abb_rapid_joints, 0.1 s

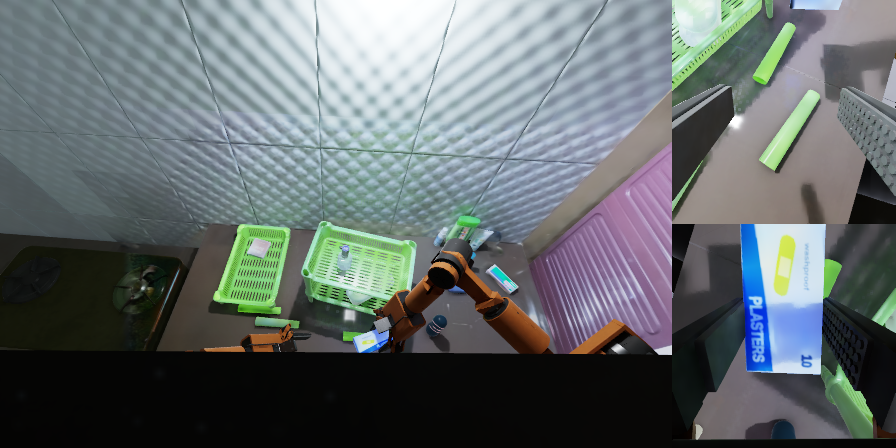R joints 126 -74 -136 -95 51 101 -57, 260 -115 150, -9 25 -97, 95 32 -1, 47. L joints -68 -72 152 -124 4 56 10, 227 59 157, 23 -63 -74, -94 -34 0, 66. Torso joints 197. Base. Camera 57 -1 944, 59 0 -81, 1 -100 0
T_ROB_R: MoveAbsJ [125.9,-74.4,-136.0,-94.5,50.7,100.6,-56.9], vmax, fine, tool0;
T_ROB_R: g_MoveTo 47.3;
T_ROB_L: MoveAbsJ [-68.3,-71.6,151.7,-124.1,3.7,56.2,10.4], vmax, fine, tool0;
T_ROB_L: g_MoveTo 66.1;
Set_torso [196.9];
Set_base [0.0,0.0,0.0];

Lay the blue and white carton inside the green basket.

T_ROB_R: MoveAbsJ [126.3,-77.6,-137.8,-90.4,49.0,98.2,-57.2], vmax, fine, tool0;
T_ROB_R: g_MoveTo 44.5;
T_ROB_L: g_MoveTo 65.3;
Set_base [-0.1,0.0,0.0];
